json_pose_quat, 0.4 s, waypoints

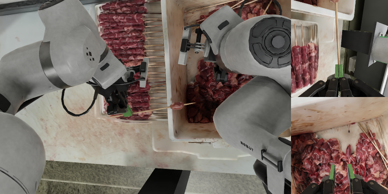R 520 8 162, 4 22 -98, 99 -15 1, 28. L 374 254 211, -70 -13 -70, -69 -12 71, 3. Camera 462 9 859, -7 28 -96, -3 -96 -28
{"right": {"position": [0.520, 0.008, 0.162], "rotation": [0.069, -0.753, -0.648, -0.087], "gripper": 0.028}, "left": {"position": [0.374, 0.254, 0.211], "rotation": [0.297, 0.708, -0.593, -0.244], "gripper": 0.003}}

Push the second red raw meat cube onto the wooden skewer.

{"right": {"position": [0.540, 0.008, 0.100], "rotation": [0.055, -0.771, -0.631, -0.063]}, "left": {"rotation": [0.298, 0.708, -0.592, -0.244], "gripper": 0.000}}
